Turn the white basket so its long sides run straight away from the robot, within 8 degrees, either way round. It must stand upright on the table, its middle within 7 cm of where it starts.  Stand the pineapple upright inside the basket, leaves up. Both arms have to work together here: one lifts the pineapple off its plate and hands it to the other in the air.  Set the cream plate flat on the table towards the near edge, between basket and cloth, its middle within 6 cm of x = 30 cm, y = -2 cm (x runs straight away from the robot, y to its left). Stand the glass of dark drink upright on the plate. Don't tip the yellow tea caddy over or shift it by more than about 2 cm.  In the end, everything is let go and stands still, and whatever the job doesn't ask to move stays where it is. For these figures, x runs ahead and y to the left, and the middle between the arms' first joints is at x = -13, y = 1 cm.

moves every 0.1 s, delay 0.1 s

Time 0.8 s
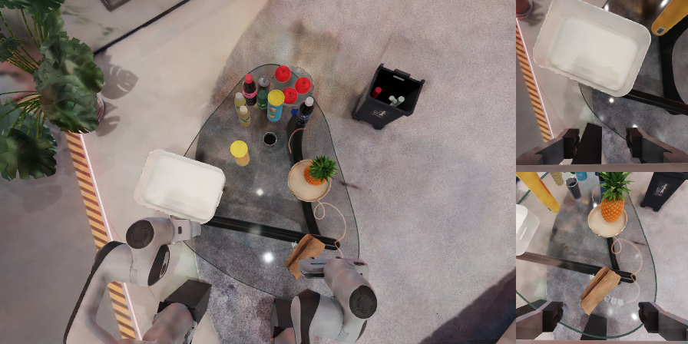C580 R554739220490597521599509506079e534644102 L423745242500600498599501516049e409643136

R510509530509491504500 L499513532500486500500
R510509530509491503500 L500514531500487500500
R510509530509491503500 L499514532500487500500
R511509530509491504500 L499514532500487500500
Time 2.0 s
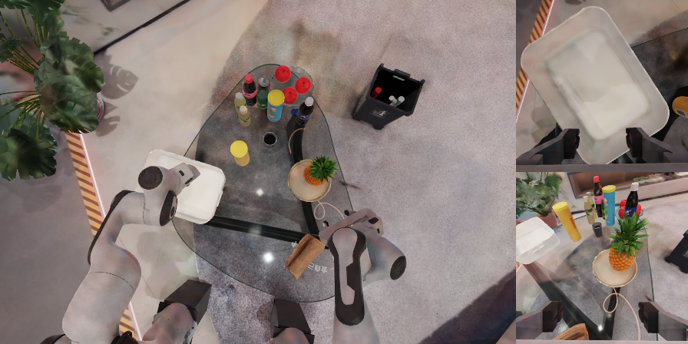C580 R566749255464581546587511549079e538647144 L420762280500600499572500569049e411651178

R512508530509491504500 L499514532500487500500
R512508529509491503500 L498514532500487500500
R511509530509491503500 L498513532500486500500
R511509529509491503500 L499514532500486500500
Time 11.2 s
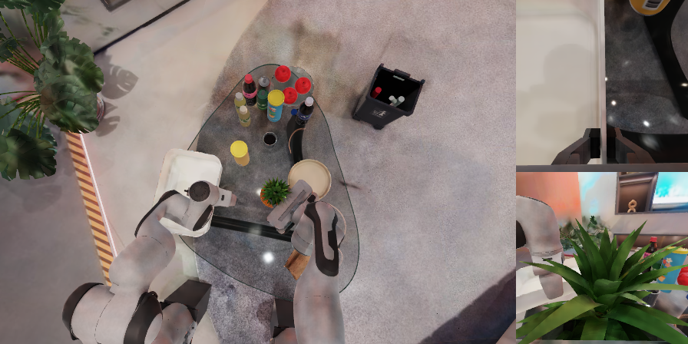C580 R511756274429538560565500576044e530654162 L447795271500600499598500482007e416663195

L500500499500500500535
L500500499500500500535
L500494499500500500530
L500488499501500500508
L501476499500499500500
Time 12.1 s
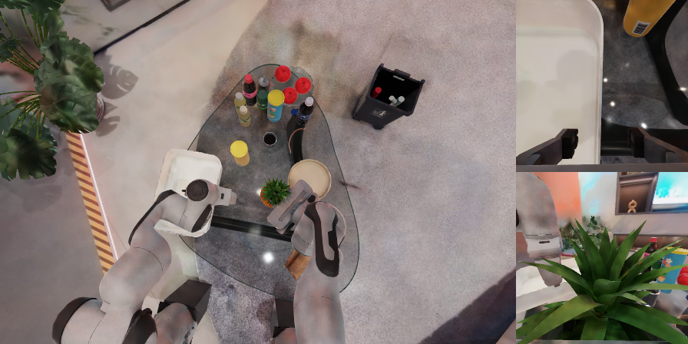C580 R511756274429538560565500576044e530654161 L451779271500600500600500492076e416656186

L519471499500488500505
L519471500499487500500
L518471500500487500500
L518471500499487500500
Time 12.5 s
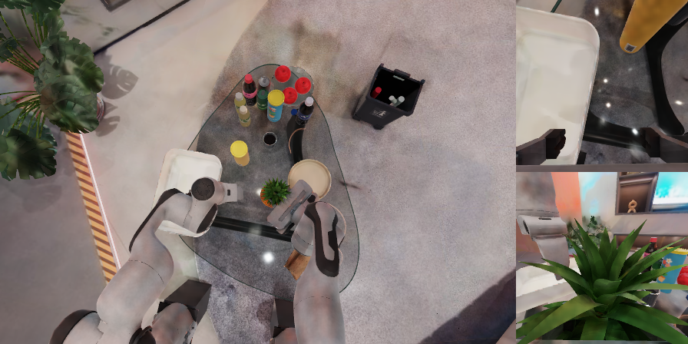C580 R511756274429538560565500576044e530654161 L458768272501600500600499509078e418653180

L519471499500487500500
L519472499500487500500
L519472499500486501500
L519471499499486501500
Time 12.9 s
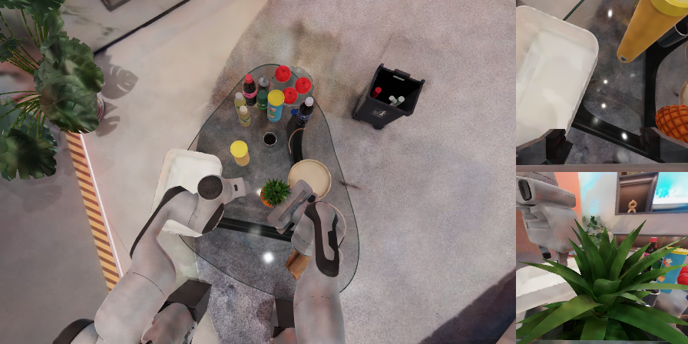C580 R511756274429538560565500576044e530654161 L465757271501600501596499528078e419651176

L519471500499487500500
L518471500500487500500
L518472500500487500500
L520472500500487500500
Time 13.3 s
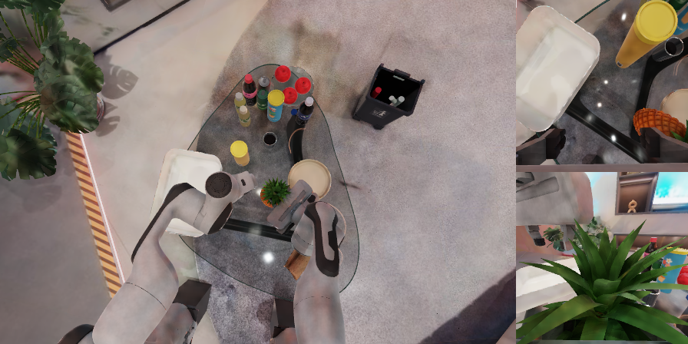C580 R511756274429538560565500576044e530654161 L473745272501600501589499546078e421650173

L521473500499487500500
L523479500499489501500
L526484500499490501500
L531491501500491500500
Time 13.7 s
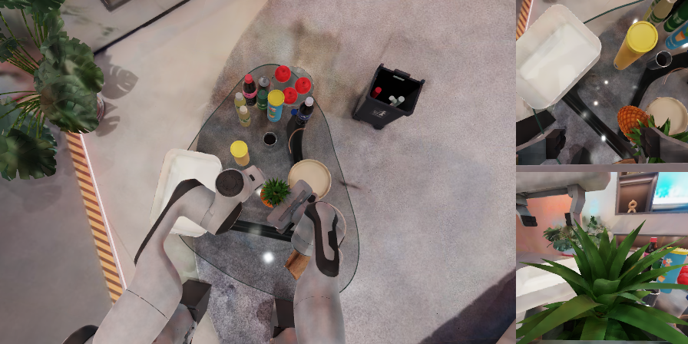C580 R511756274429538560565500576044e530654161 L485735272501600500579499562078e424651174

L532495501500492500500
L533496501500493501500
L533496502500493501500
L520497502500496501500
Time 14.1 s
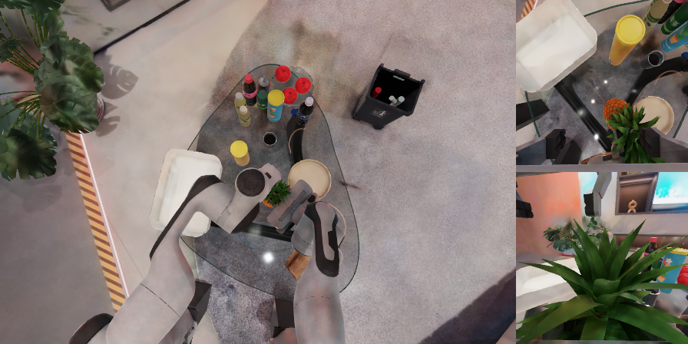C580 R511756274429538560565500576044e530654161 L497734272501600500573499569078e427653177

L516498501500497500500
L516497501500496500500
L520497501500496500500
L516498500499497501500
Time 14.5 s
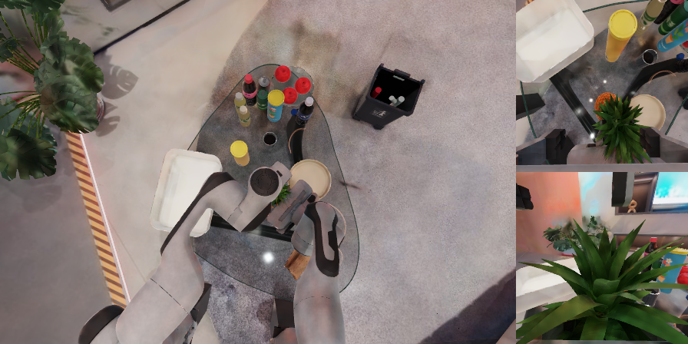C580 R511756274429538560565500576044e530654161 L505733272501600500569499572078e430656180

L511498502500497501500
L509498501
L510499499500498500500
L508499500
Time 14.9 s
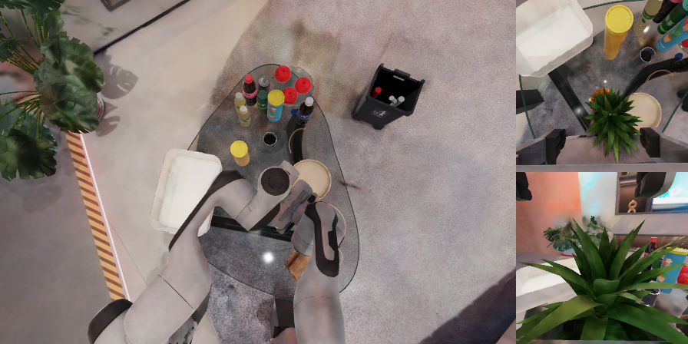C580 R511756274429538560565500576044e530654161 L508732273501600500567499574078e432657182

L506498501
L506499500500498501500
L507499499
L508499500
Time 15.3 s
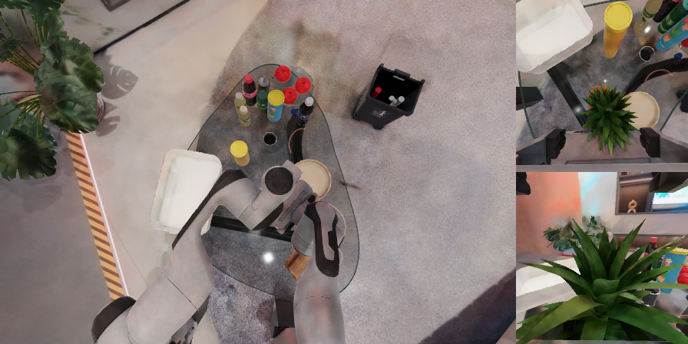C580 R511756274429538560565500576044e530654161 L511732273500600500566500576078e433658183

L505499500500499500500
hold
hold
hold
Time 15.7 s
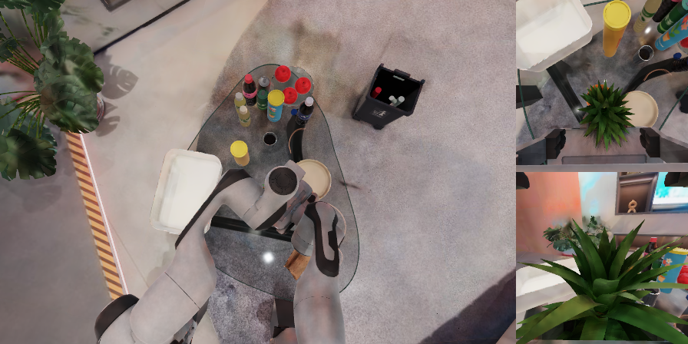C580 R511756274429538560565500576044e530654161 L512732273500600500565500576078e434659184

hold
L501508501
L501517502
L502524503
L501523503
L501513501
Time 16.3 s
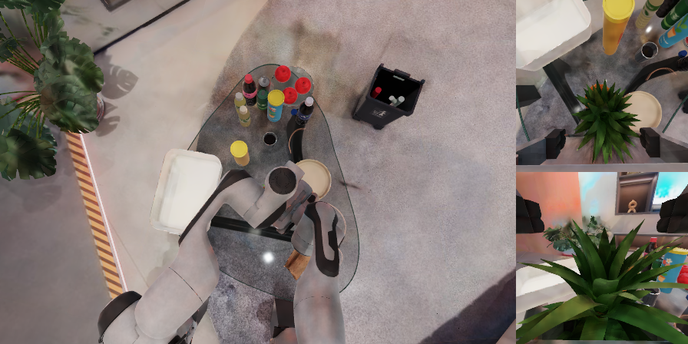C580 R511756274429538560565500576044e530654161 L512740274501600500565500576078e435660185

L501510501
L501509501
L500510501
L500508501
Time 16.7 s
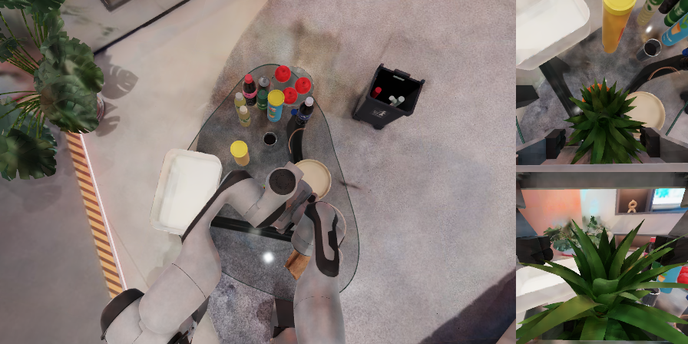C580 R511756274429538560565500576044e530654161 L512744274501600500565500576078e436661186

L500506500
L500505500
L501506501
L500507501
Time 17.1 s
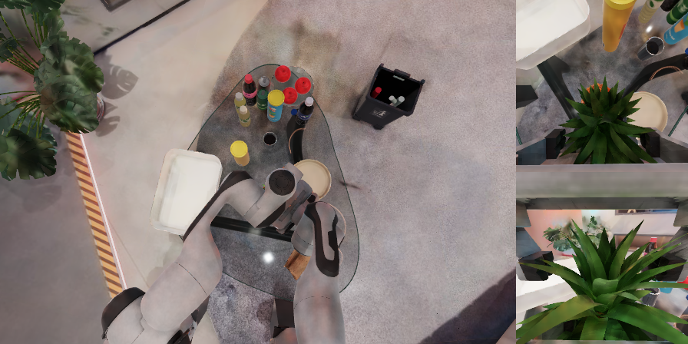C580 R511756274429538560565500576044e530654161 L512746274501600500565500576078e436662187

L500508501
L500505501500500500460
L501501501500500500460
L501499500500500500460
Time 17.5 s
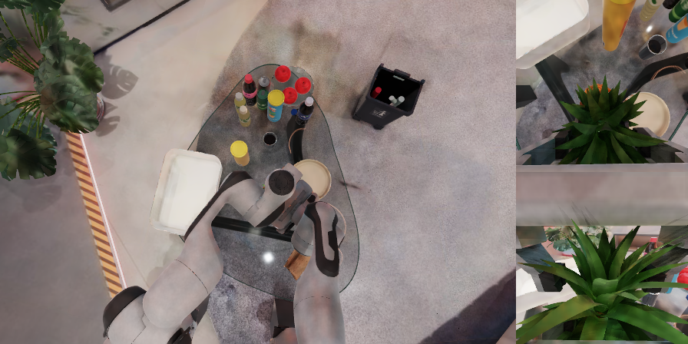C580 R511756274429538560565500576044e530654161 L512748274501600500565500576045e436662187

L500500499500500501460
L500500499500500501460
L500500500500500501460
L500500500500500500460
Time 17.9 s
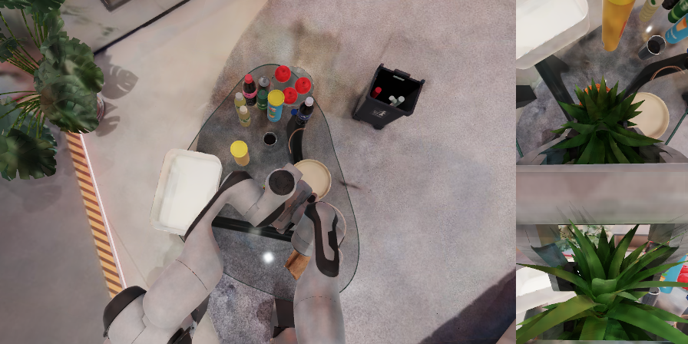C580 R511756274429538560565500576044e530654161 L512748274501600500565500576044e436662187

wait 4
R500500500500500500535
R500500500500500500535
R500500500500500500534
R500501500500500500514
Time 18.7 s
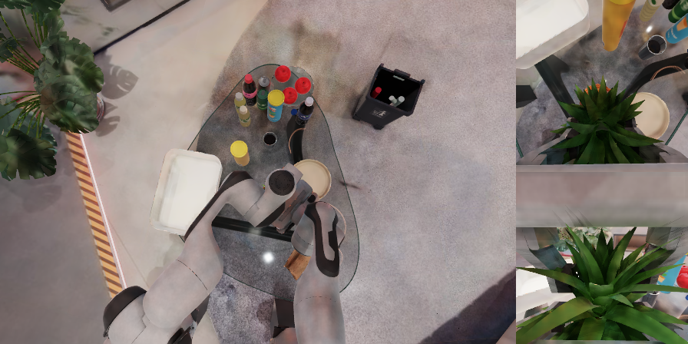C580 R511756274430538560565500576079e530654161 L512748274501600500565500576043e436662187

hold
hold
hold
R501500498
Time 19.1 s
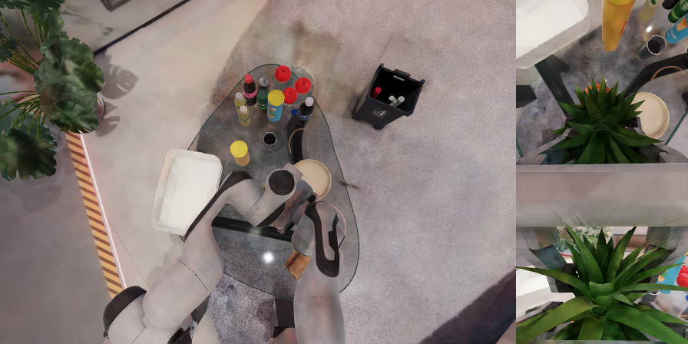C580 R511756274430538560565500576078e531654161 L512748274501600500565500576043e436662187

R503498496
R510495491
R515491486
R520490483499500500500 L497499500
R521490483 L495498500
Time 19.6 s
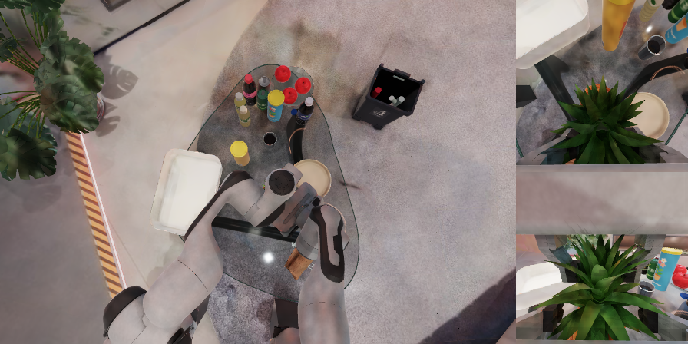C580 R517753270430538561565500576078e532652158 L512748274501600500565500576043e436662187

R519496490496501499460 L487496500
R518500496494501499460 L481495499
R516507504492502498460 L472494500
R516508508491503498481 L469493500
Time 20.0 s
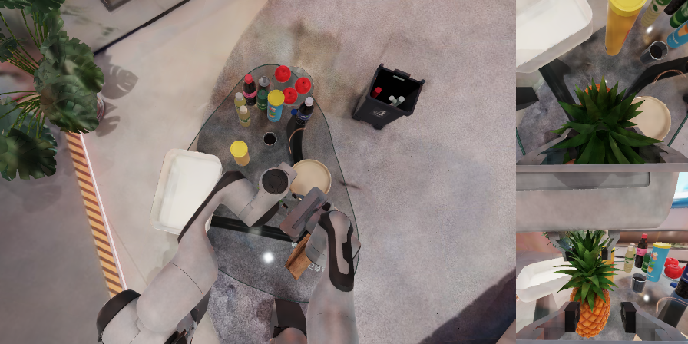C580 R525753268432544559567504574020e534651156 L505746274500600500565500576043e433659185

R516511510490503497500 L468493500
R515510510490502498505 L469493499
R516510510491502498500 L469493499
R517510509491503497500 L469493500
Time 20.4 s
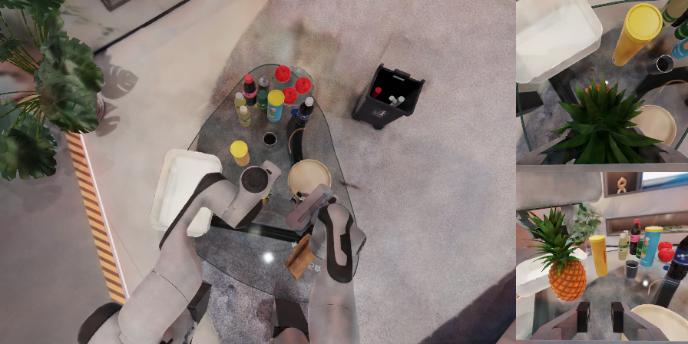C580 R531757272436554555571512570022e534653160 L492743275500600500565500576043e427655180

R517510509490503497500 L469492500
R515509509490503497500 L469493500
R516510510491503498500 L469493499
R517511509491503498500 L469494500
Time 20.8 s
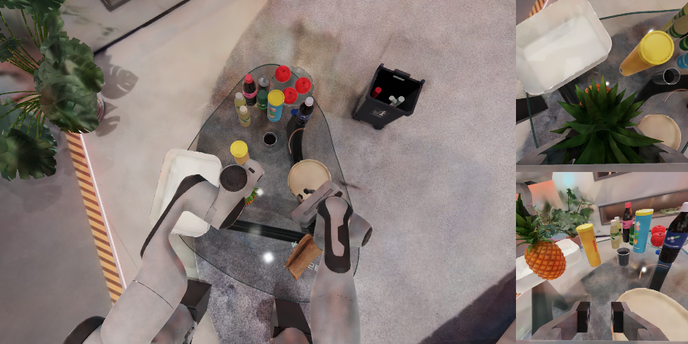C580 R539762275441563550575518564022e535656164 L478739275500600500565500576043e423651175

R516510509491502498500 L469495500
R516509510490502497500 L468496500
R516510510490503497500 L468498500
R516510509490503498500 L468500500
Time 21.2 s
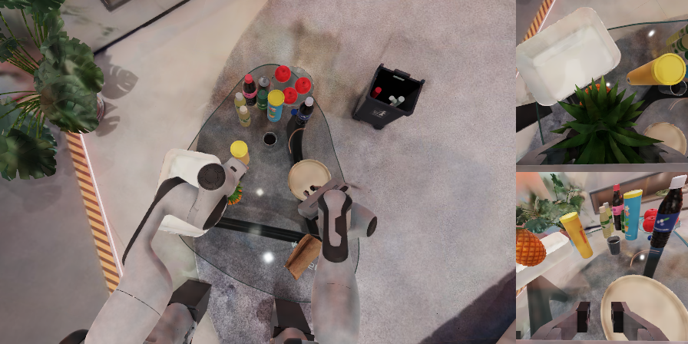C580 R546766279446572544578524558022e535660169 L465737276500600500565500576043e419649171

R516510509491503498500 L468501500
R516509509491502498500 L468501500
R516509510490503497500 L468500500
R516510509490503498500 L469500500
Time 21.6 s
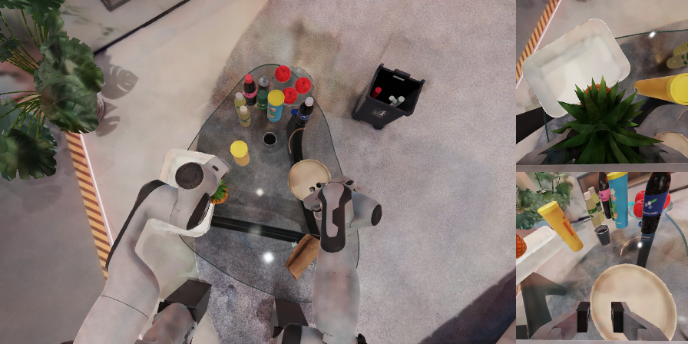C580 R553770282450579536581528551022e536665175 L451737276500600500565500576043e416647168

R516510509490503498500 L468500500
R516510509490502498500 L468500500
R516509509490502497500 L468500500
R516509510491503497500 L468501501
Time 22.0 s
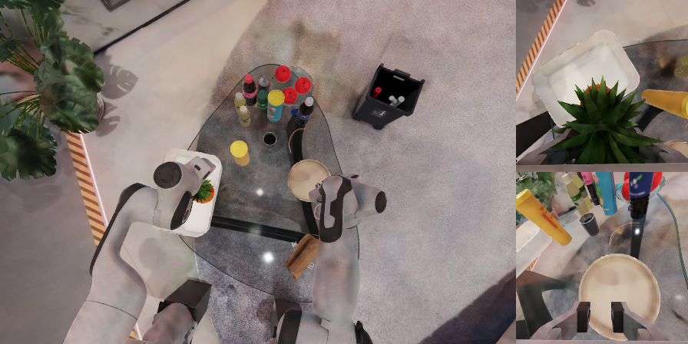C580 R559774286455585527585532543022e536671181 L438737276500600500565500576043e414646166

R516509509491503498500 L470505501
R517509509490503498500 L472508500
R517509509490503498500 L476515500
R517509510490503497500 L478520500
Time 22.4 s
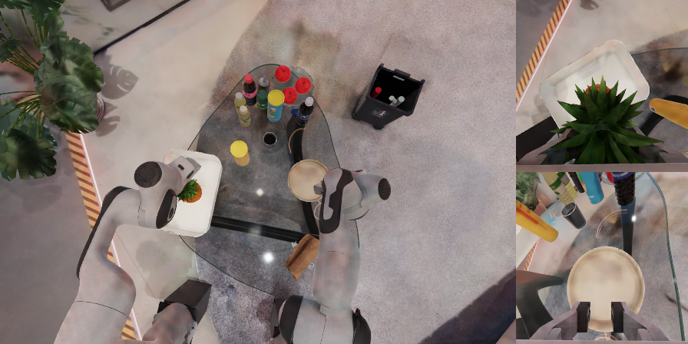C580 R566778289459590517588534534022e538679186 L425740277501600500565500576043e412646166

R516509510490502498500 L481525501
R516509510490502498500 L483527501
R510505506495502499500 L491516501
R510505505495502499500 L495515501
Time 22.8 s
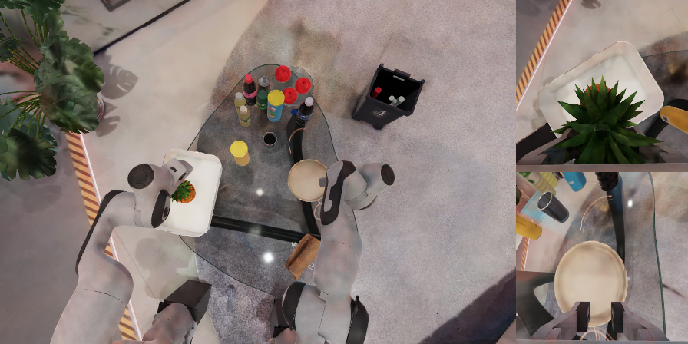C580 R572782293462592508590535527022e541687191 L418750277501600500565500576043e411647169

R509505505493502498500 L497515501
R510505506493501498500 L496518500
R510506507495501499500 L497516501
R509504505495502499500 L499510501
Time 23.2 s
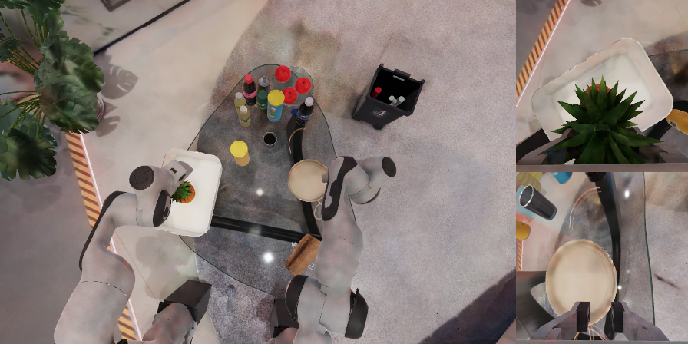C580 R576785295464593501591535521022e544695194 L417756277501600500565500576043e410648172

R508503504495502499500 L500508500
R506503504496501499500 L500509500
R505502503497501499500 L500508500
R505502502497501499500 L500507501
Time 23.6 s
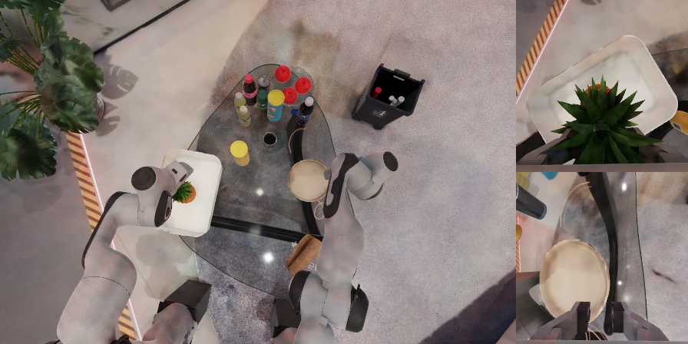C580 R579786296466594497592534518022e546700195 L417759277501600500565500576043e410649174

R505502502497500500500 L500507501
R505502502497500500500 L500507500
R506502503497501499500 L500508500
R503502502 L500506500
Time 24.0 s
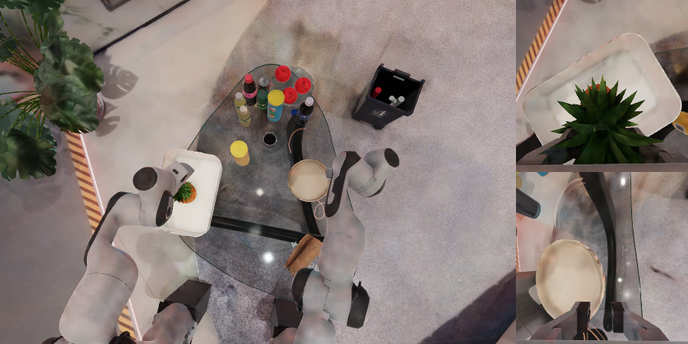C580 R581787297466594494593534516022e548704196 L417762277501600500565500576043e410649175

L500503501
hold
hold
hold
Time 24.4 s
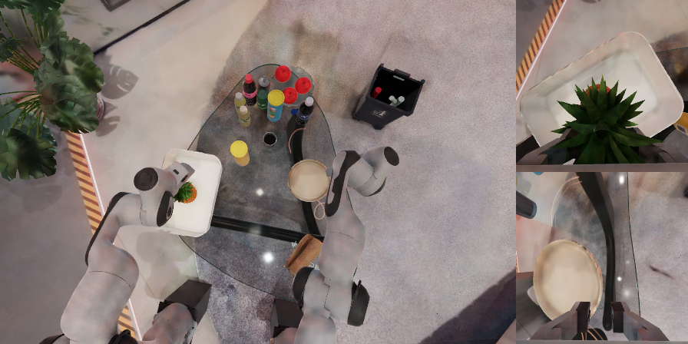C580 R581787297467594494593534516022e548706196 L417762277501600500565499576043e410650175

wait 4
R497509499 L500500500500500501536
R495518498 L500500500500500501536
R492526498 L500499500500500500535
R491527498 L500499500500500500515
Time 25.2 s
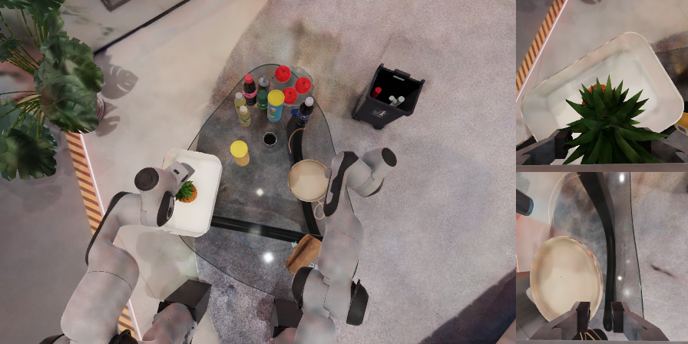C580 R579793296467594493593534515022e548706197 L417762277500600500565500576079e410649175

R492521499 L500492499
R494517499 L500486499
R496513500 L500473498
R497511500 L499467497
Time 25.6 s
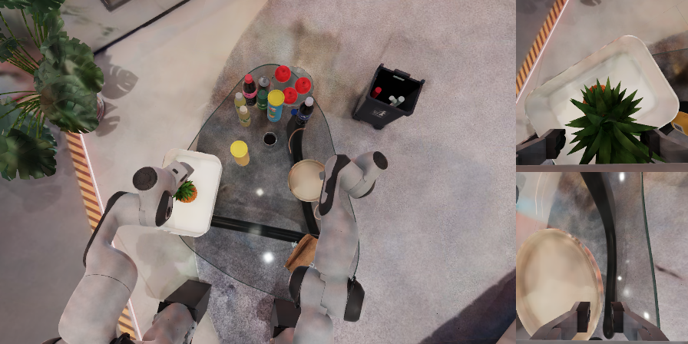C580 R577800295467594493593534515022e546708197 L417756277500600501565500576078e410648172

R497510501 L496464494
R497510501 L493465491
R498508501 L494477493
R499504501 L493481492
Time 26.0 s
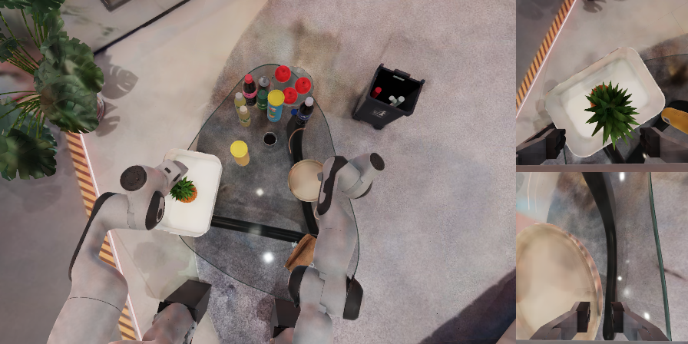C580 R575804295467594493593534515022e546710198 L415742275500600501565500576078e410646164

L493484492
L491482491
L493484491
L497493495
